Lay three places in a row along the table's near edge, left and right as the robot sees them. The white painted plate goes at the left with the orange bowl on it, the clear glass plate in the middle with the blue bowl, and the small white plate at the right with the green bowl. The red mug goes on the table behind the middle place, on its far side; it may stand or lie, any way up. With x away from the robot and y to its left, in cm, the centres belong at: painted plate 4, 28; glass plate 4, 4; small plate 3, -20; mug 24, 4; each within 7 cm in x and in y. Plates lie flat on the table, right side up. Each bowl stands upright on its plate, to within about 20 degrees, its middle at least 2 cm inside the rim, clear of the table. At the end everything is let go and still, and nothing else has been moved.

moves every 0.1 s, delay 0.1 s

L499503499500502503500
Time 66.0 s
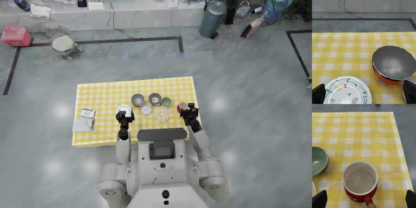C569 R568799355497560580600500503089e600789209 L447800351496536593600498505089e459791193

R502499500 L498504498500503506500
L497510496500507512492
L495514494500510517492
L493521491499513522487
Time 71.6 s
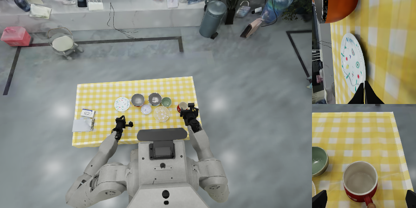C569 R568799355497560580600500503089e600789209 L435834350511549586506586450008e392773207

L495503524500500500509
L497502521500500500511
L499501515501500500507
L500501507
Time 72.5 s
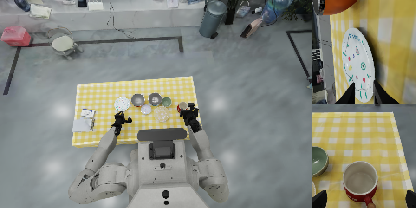C569 R568799355497560580600500503089e600789209 L433835358511549587506587450021e394776213

L496514506
L497510508
L498506510
L499504510
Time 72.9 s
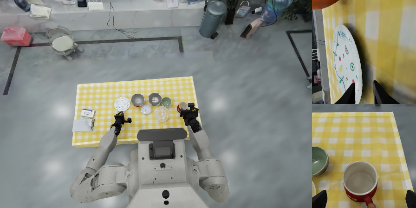C569 R568799355497560580600500503089e600789209 L431840360511550586506586450021e395777215

L499502511
L500503511
L500503511
L499503510
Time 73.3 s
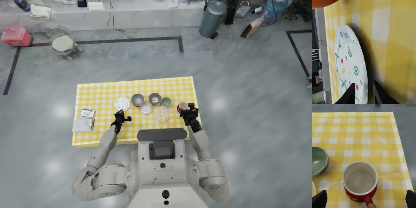C569 R568799355497560580600500503089e600789209 L431841364511548587506587451021e396779218

L499503509
L499503509
L500503506499500500479
L500503502499500500479
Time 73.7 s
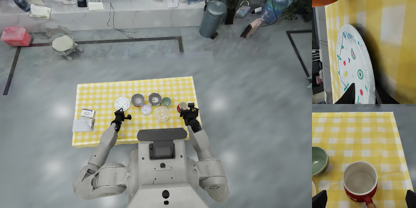C569 R568799355497560580600500503089e600789209 L431841367511548587506587451015e397780220

L500500501500500500492
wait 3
L500495499
L500490497
L500486493
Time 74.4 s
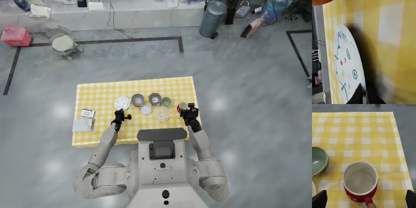C569 R568799355497560580600500503089e600789209 L431841368511550586506586450004e397780220

L500479492
L499481494
L499484497
L499491499
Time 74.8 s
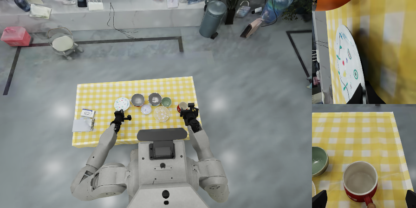C569 R568799355497560580600500503089e600789209 L431837364512551585506585448003e395778218

L499492501
L498494502
L499495502
L499495502
L498495502
L499495502
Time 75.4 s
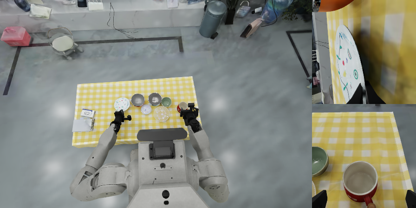C569 R568799355497560580600500503089e600789209 L431836364512551585506585448003e394777218

L499497501
hold
hold
hold
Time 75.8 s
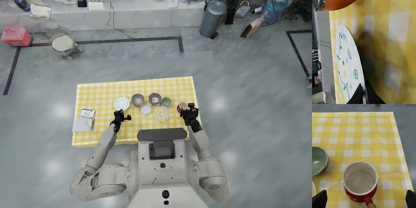C569 R568799355497560580600500503089e600789209 L431835364511550586506586449003e393777217

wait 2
L500499494
L499499487
L498499473
L497504459
L498507450
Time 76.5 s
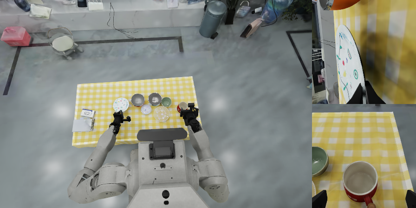C569 R568799355497560580600500503089e600789209 L430832357511548587506587451003e392773211

L499507460
L499505461
L499502471
L498499467
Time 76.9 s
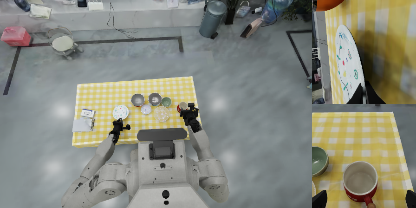C569 R568799355497560580600500503089e600789209 L430834343511549586506586450003e389767201

L499504469
L497502457499501500497
L497506447
L496503443e489464468
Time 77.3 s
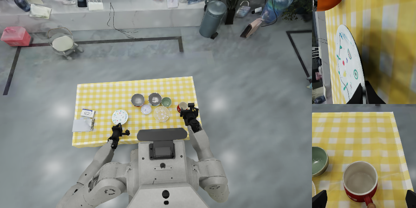C569 R568799355497560580600500503089e600789209 L429832329511548587506587451003e387759191

L498513446e492471474
L499519454497501499497e495478481
L499521475
L499520492
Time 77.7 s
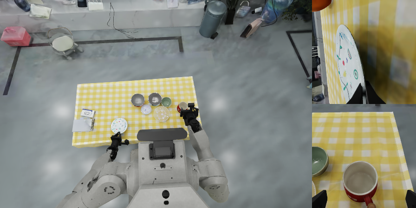C569 R568799355497560580600500503089e600789209 L429839312512551585506585448003e385751184

L499510503
L500508503e497504508
L502507499500500500519e496500507
L501504499499500500519
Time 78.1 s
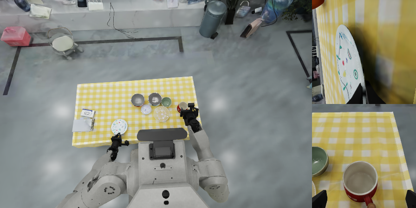C569 R568799355497560580600500503089e600789209 L429841313512549586506587450005e385752184

L500504498498500500515
L500505498
L500505498
L500505497
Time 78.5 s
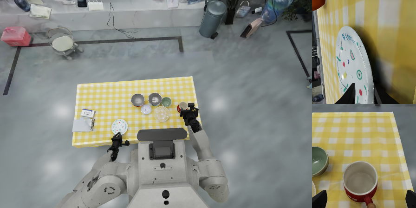C569 R568799355497560580600500503089e600789209 L429841314512548587506587451021e384752185

L500504497
L499503498
L500502499
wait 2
L500499492
L501497485
L501486477496500500500
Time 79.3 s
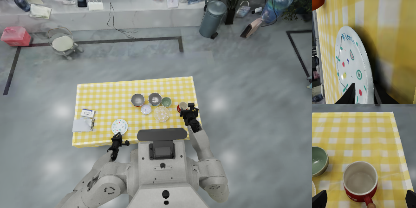C569 R568799355497560580600500503089e600789209 L429841313512549586506586450021e384751185

L502474474492500499500e471458503
L515469503485501498500e466472528
L526472530479502498500e471495550
L534468560482503498506
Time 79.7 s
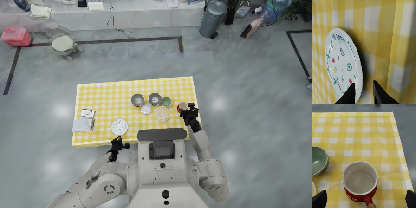C569 R568799355497560580600500503089e600789209 L434834308514568572509572431021e376743189

L527477557487501498506e497531553
L526488545485500498500e502533548
L524489539486500498500e504530544
L522486543488500498500e506531545
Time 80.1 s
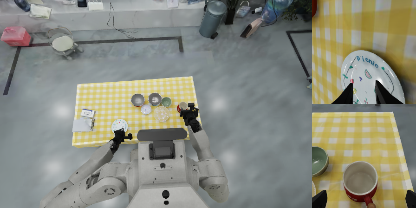C569 R568799355497560580600500503089e600789209 L439830318516574565509565424025e373748201

L521484545489500498500e508532546
L521485541489500498500e509530544
L530484554483500498500e518541565
L539482567477500497507e529551589
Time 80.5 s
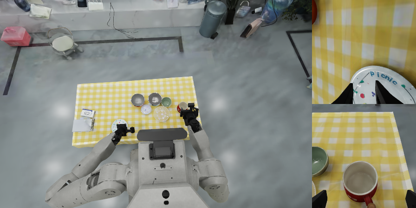C569 R568799355497560580600500503089e600789209 L445828328518582555510554417025e375756212

L547478583472499496507e540556613
L554475593469500495506e550557631
L561471602465500495500e560554649
L565468604464500494500e565549655
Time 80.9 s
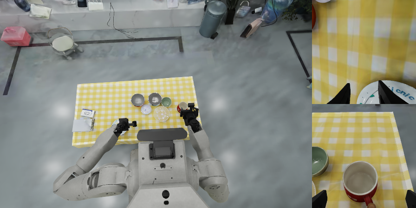C569 R568799355497560580600500503089e600789209 L448828337518588545511543411033e378764224

L568465607463500494500e570543660
L567463602465501494500e569536654
L565461597467501494500e568530647
L560460587471502495500e561523633
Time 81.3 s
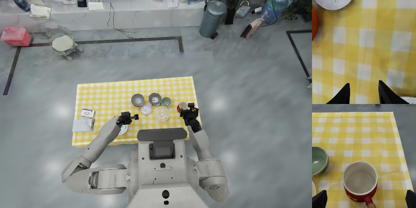C569 R568799355497560580600500503089e600789209 L452829347520592532514530406033e384771238

L555460577475502495500e554517618
L549462566479502496500e547511603
L542464556484502497500e540507587
L535468546488502497500e532503570
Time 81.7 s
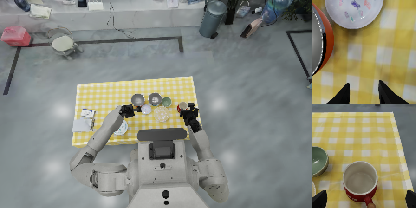C569 R568799355497560580600500503089e600789209 L459825358523595519514516402033e391774254

L527473536492501498500e524501553
L518480526496501499500e516499536
L509488516e508499518
L502496507
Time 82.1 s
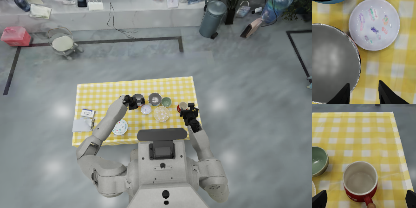C569 R568799355497560580600500503089e600789209 L466817368526596513512510401033e396775267

L499503499
L499503499
L499502500
hold
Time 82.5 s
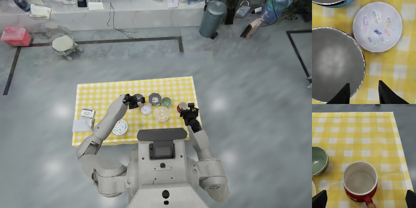C569 R568799355497560580600500503089e600789209 L466818368526596512512509401033e397775268

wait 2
L501506500
L501511501
L502520502
L505527502
L508527501
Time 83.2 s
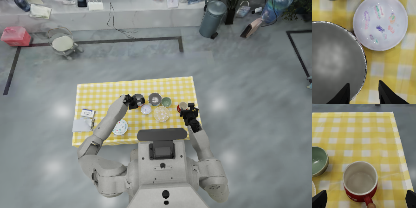C569 R568799355497560580600500503089e600789209 L465825369524596513513510401033e399777268

L509524501
L507516502e514510497
L505510503e512509497
L505505500500500499467
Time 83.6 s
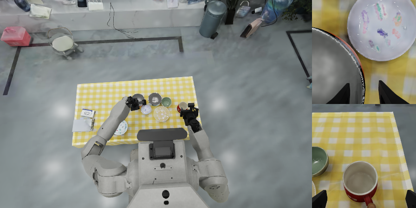C569 R568799355497560580600500503089e600789209 L467832369524596512512509401033e402779267

L503501500500500499467
L501499501500500499481
L500499501500500500495
L500499501500500500495
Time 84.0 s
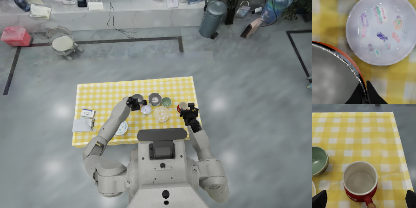C569 R568799355497560580600500503089e600789209 L468833369525596512513509401006e404780266

L500499501500500500495
L499495500
L498491498
L496485496
L495480496
L495482498
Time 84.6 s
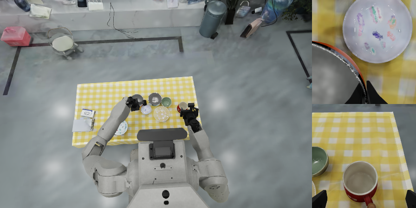C569 R568799355497560580600500503089e600789209 L467830367525596511512508401006e402780266

L496487498
L498494499
L499496501e502502498
L500498501e503503498
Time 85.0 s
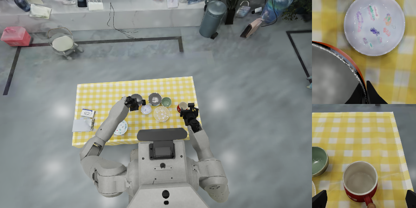C569 R568799355497560580600500503089e600789209 L466827366524596511513508401006e400779266

hold
L503499500
L502499500
L501498501
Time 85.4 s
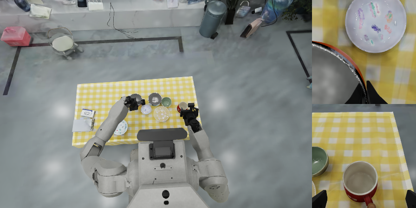C569 R568799355497560580600500503089e600789209 L466826366524596511513508401006e400779264

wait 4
L496500495
L493499490500499500495
L486500477500497500495
L476501470500496500495
L467502457499495501495
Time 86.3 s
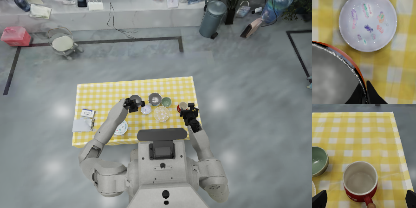C569 R568799355497560580600500503089e600789209 L464825361526596513515509402006e398779259

L463503448498495501495
L460502441498494501495e472486436
L457502435498494501495e473482428
L454501431499493501495e473477421
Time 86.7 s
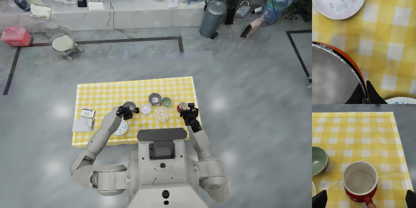C569 R568799355497560580600500503089e600789209 L452824345524596514521509403006e389775241

L451500422499492501495e471469412
L449501419498492501495e473464409
L446501418499492501495e475460405
L450508423499493501495e482464410
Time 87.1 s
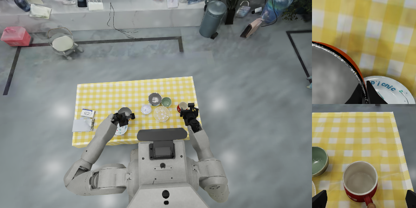C569 R568799355497560580600500503089e600789209 L444825333524596516527509404006e385771226

L454514427499493501495e489467415
L462520438498495501495e494475428
L470524449498496501495e499481442
L477523460498497501495e501487456
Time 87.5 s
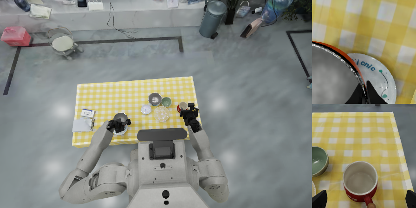C569 R568799355497560580600500503089e600789209 L437828321523596517531509405006e384767213

L485521471e504493469
L494513483498499500520e504497484
L499503494499500500520
L500500499500500500516
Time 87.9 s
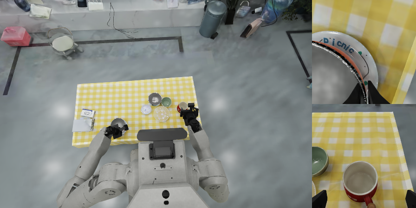C569 R568799355497560580600500503089e600789209 L433833314522596516532508406015e385765204

hold
hold
hold
L498495498
L496489498
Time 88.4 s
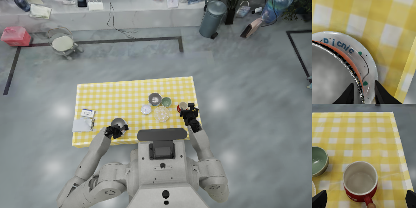C569 R568799355497560580600500503089e600789209 L433832314522596516532509406024e384764204

L494477495
L490469493
L482469492
L476473491
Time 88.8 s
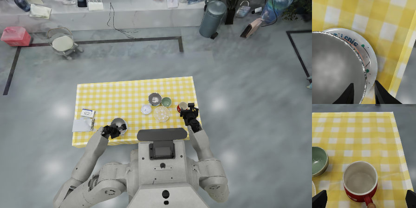C569 R568799355497560580600500503089e600789209 L430820313523596518533510406024e382760202

L476482491
L479489491e498491488
L486494493e502497491
L490497495
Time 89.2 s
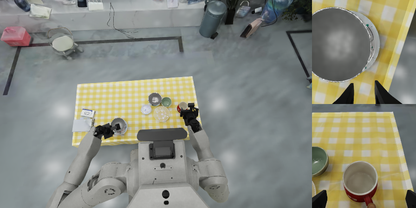C569 R568799355497560580600500503089e600789209 L421813312522596517532510406024e379755198

L495499497
L498500497
hold
hold
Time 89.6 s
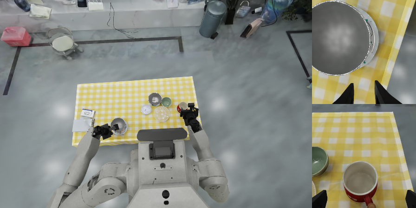C569 R568799355497560580600500503089e601789210 L419813311522596517532509406024e379754197

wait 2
R497502499501497498500
R493504498502495496500
R488507495503490490493
R483513491504486487493e554476505
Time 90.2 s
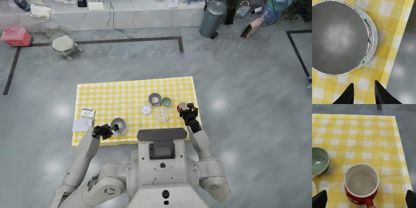C569 R566799355495556582599494510086e607786210 L419813310522596516532509406024e379754197

R479517489505481483489e565469510
R478517489507478479493e567466517
R475519489509474475489e564465524
R470523486509471474493e560465529
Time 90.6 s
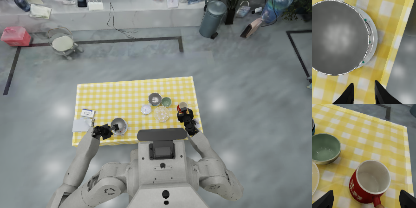C569 R559804351489553584594477527073e622779213 L419813310522596516532509406024e379754197

R471523488510470473488e554468534
R472524488510470472492e546471537
R473525489510471473488e537476538
R477523492509473475493e527482536
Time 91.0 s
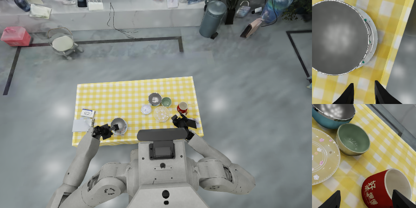C569 R545815343472548583562444554055e637770225 L419813310522596516532509406024e379754197

R482519497509477478489
R482517500510479480493
R480519499509479481488
R478522496507480481492
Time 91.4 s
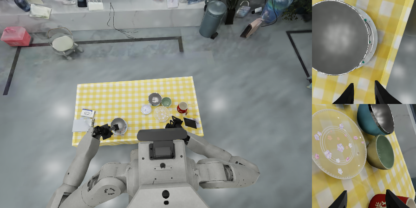C569 R537823339461548578528425560041e643766235 L419813310522596516532509406024e379754197

R481519497507482483490
R485515500507483485495
R488512501506486488494
R491509503505489490500
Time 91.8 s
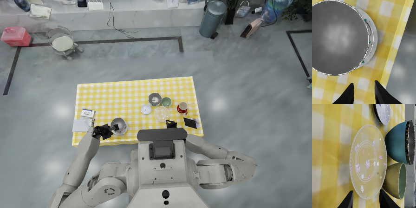C569 R528832335451551571491416554028e643767244 L419813310522596516532509406024e379754197

R493507501503493493500
R494505500502495495500
R497502501502497498500
hold
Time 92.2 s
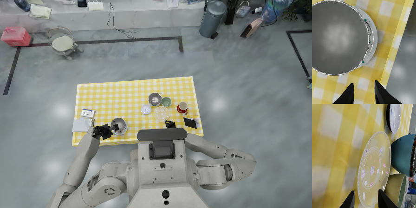C569 R527835335450553569480416550026e642767248 L419813310522596516532509406024e379754197

hold
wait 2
R499505504
R497511507
R496512509
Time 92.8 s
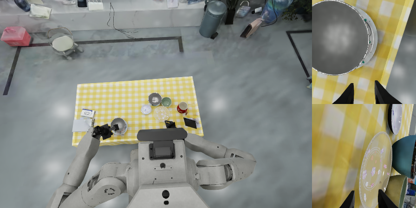C569 R527836336450552569479415549026e642767248 L419813310522596516532509406024e379754197

R493508509
R494505509
R494503510
R495503510
